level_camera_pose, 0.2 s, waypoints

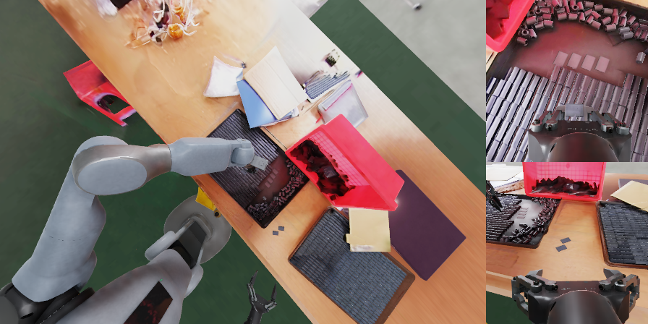R 123 724 -473, 44 59 67, 83 1 -56, 103. L 93 797 42, 31 94 -14, -42 0 -91, 31. Camera 829, 1 100 10, 100 -1 0
R531681132544559567583501444103 L523699261531594486458500409031

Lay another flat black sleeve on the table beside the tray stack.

L523697260531594485457500410027
